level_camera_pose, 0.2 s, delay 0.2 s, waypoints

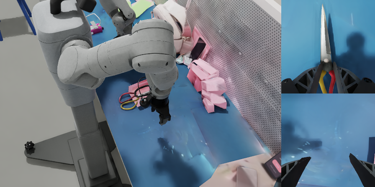R 73 964 677, 0 100 0, -38 0 92, 81. L -79 1059 1145, -1 100 0, 79 0 -62, 23. Camera 1096, 0 77 64, 100 0 0
R518741419500600500462500592081 L480765536499600500579500438023

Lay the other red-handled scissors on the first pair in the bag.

R518741419500600500462500592082 L487747519500600500571500429000
